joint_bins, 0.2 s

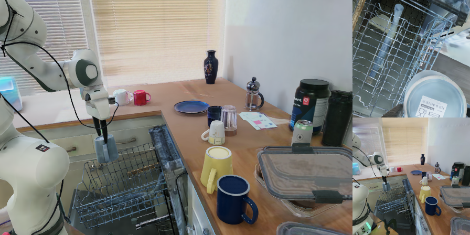R joints 11 -22 12 -151 -4 123 93, 348 117 60, -6 -16 -98, -40 -90 18, 76. Camera -222 -585 494, 79 49 -38, 52 -86 -3

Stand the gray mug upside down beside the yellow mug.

115 112 115 130 127 114 124 108
